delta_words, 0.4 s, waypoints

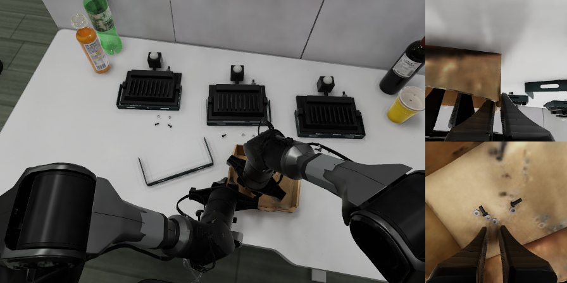R 95 685 226, 0 100 1, 78 1 -63, 14. L 36 655 225, 18 68 71, -98 8 17, 6. Camera 705, 0 89 45, 100 0 0

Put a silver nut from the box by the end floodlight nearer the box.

R right 9 down 2 away 7 tipright 1 close 1 L right 0 tipaway 0 close 3
